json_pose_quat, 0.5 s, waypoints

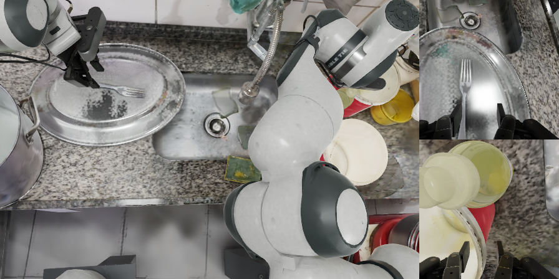R 598 -415 283, 15 -23 -96, 19 96 -20, 41. L 550 275 284, -20 -36 -91, -97 17 15, 50. Camera 181 123 1084, 24 -16 -96, -4 -99 16
{"right": {"position": [0.598, -0.415, 0.283], "rotation": [0.086, 0.085, 0.987, -0.110], "gripper": 0.041}, "left": {"position": [0.550, 0.275, 0.284], "rotation": [0.196, 0.641, -0.739, 0.071], "gripper": 0.050}}

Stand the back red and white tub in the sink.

{"right": {"position": [0.599, -0.413, 0.285], "rotation": [0.092, 0.073, 0.987, -0.113], "gripper": 0.000}, "left": {"position": [0.550, 0.275, 0.285], "rotation": [0.191, 0.644, -0.738, 0.074]}}
